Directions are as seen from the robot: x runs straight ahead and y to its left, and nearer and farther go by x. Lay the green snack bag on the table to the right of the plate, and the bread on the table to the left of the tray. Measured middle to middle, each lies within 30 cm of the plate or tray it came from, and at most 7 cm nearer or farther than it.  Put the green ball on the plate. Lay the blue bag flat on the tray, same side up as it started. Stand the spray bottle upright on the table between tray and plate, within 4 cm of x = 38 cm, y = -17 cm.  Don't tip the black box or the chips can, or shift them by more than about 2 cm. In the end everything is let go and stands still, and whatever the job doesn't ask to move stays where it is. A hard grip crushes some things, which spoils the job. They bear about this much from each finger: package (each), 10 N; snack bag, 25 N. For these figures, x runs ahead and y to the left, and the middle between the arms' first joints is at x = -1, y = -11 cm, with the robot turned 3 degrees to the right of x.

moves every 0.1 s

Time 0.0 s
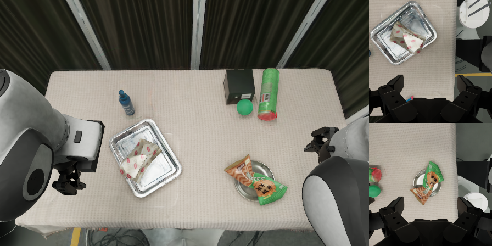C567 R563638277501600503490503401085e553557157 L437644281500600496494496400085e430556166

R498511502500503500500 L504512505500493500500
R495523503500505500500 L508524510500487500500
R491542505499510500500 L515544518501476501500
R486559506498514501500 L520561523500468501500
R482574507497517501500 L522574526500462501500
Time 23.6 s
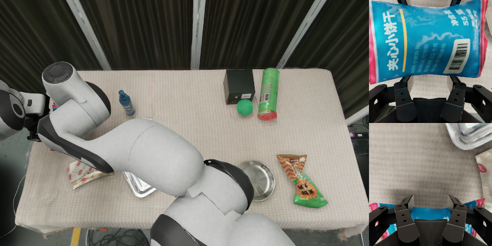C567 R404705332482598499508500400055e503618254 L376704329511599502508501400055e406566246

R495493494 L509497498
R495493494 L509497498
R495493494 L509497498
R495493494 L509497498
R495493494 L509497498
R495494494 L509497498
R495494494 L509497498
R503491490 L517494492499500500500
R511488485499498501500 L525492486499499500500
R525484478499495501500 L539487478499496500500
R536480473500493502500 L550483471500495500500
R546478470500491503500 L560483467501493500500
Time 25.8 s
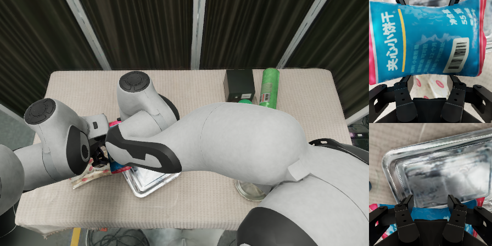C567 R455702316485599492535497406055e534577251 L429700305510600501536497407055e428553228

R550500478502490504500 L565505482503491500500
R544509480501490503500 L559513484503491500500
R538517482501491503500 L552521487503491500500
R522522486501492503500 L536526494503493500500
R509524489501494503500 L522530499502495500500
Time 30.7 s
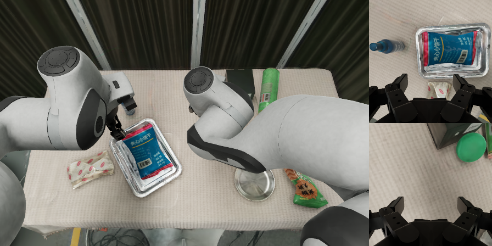C567 R521699338522596517594484469085e550567245 L445667321502600507546506411072e436550212

R583487533508470481500 L489521580492498501500
R571488524507475484500 L490520576492498500500
R561489518505480487500 L489517571493498500500
R542490508503488491500 L488512557494498500500
R529491502501494495500 L487508546495499501500
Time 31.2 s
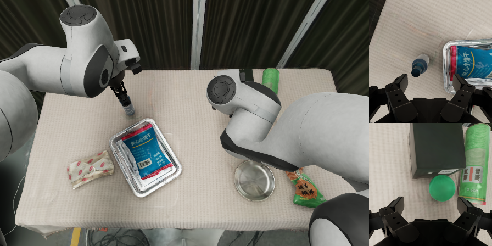C567 R540698347530590532595470494085e553567246 L445673348501600504546503411072e428558239

R519491499500498497500 L488504526495499501500
R516491497 L489501511496499501500
R517491497 L489498500496499501500
R517491497 L488497495496499501500
R516492497 L488496492496499502500
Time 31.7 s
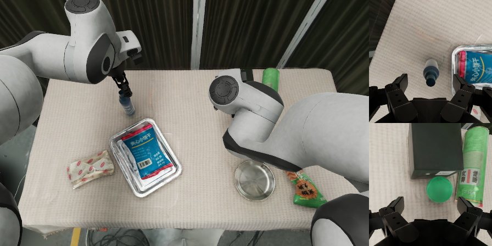C567 R542697348530589533595469496085e553567245 L445675355501600502546502411072e427562246

R514493497 L487497492497499502500
R509496497 L489497493
R504498498 L493497494
L496497495
R498501500 L498497496
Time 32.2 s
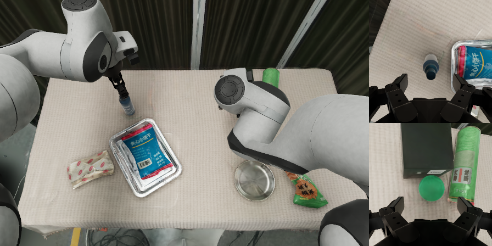C567 R545695347531589533595468495085e554565243 L442675354500600500547500412072e427562246

R498502500 L499497497
R498501501 L500498498
R497501501 L500499498
R497501501 L500501497
R498501501 L500502497
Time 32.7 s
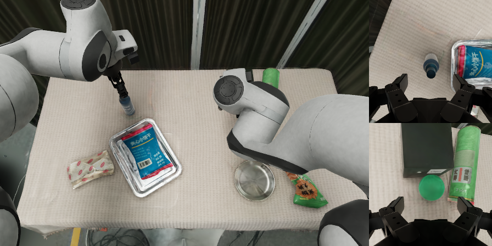C567 R545695346532589532595468496085e554565243 L442673354500600500547500412072e427561246

R499501502 L500502497
R499501502
R500501502
R500501502
R500501502
R500501502
R500501502
R500501502
R500501502
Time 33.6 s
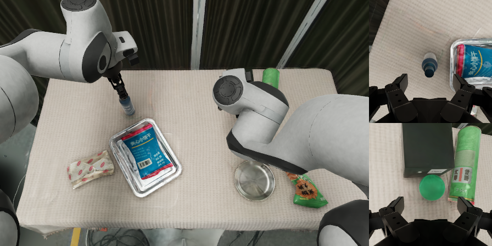C567 R545695346532589532595468496085e554566244 L442674353499600500547500412072e427561245

R500509507499501500500 L501512503
R501518511498501499500 L501524503
R503527515497501499500 L501536503
R504533516 L501545504
R505534516 L500549505
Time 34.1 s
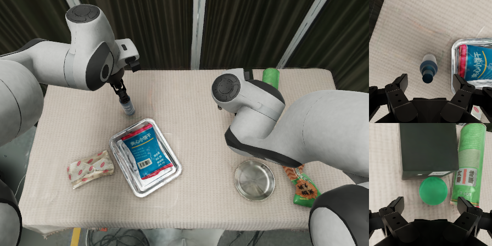C567 R546701349533589530594467495085e554570248 L442681352500600501546501411072e426563248

R508532515 L500548506
R508526513 L501541506
R506520512 L501533507
R504516511 L502521507
R502514510 L502513507
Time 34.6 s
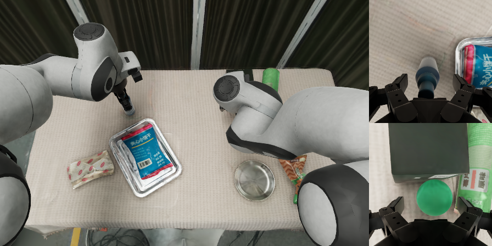C567 R549709352535590528594465496085e555575254 L442693352501600500545500411072e425567253

R500510509 L502507507
R499507507 L502505507
R498504506 L501505507
R498503505 L501505506
R498502504 L501504506
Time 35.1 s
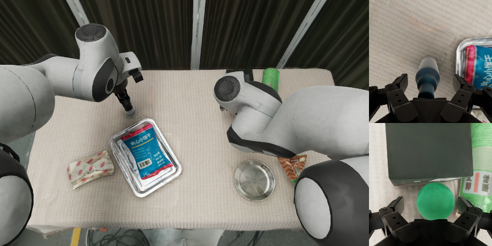C567 R549711353534590529594466496085e555577256 L442694352500600500546500411072e425567254

R498502503 L502504506
R499502501501500501468 L501503505499499499460
R499501501500500500468 L500502504499500499460
R500500500500500500471 L499501502499500499460
R499500500500500500480 L499500499499500499470
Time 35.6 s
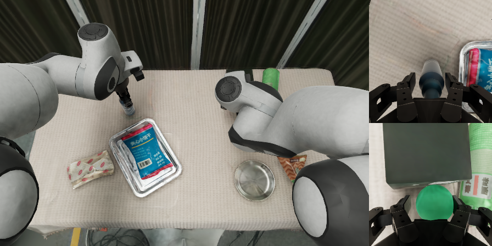C567 R550711355534589530594466495059e555577256 L442695354500600501547501412043e425569255

R497502497499500501489 L500499498499500500479
R493505495 L500498497499500500489
R492506494 L500498497499500500490
R492506494 L500498497499500500490
R493505494 L500498497499500500491
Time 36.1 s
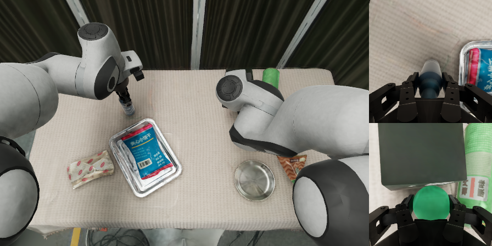C567 R551710355534589531594466495053e555577256 L442695354500600500547500412037e425569256

R493505494 L500498498
R493505494 L501498498
R493506494 L501498498
R493505494 L501498499
R492498492 L501491499
R491490490 L501483499
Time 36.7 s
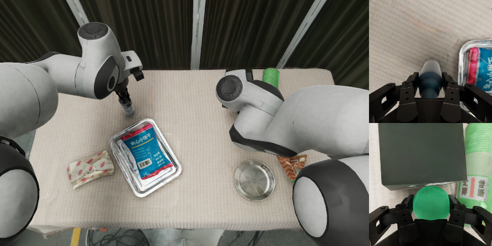C567 R551710355534589531594466495053e555577255 L442695354500600499547499412037e425568255

R490477486 L501470499
R490464482 L501459500
R493457480 L501455500
R502451480 L500456499
R509460482498500497500 L500469498
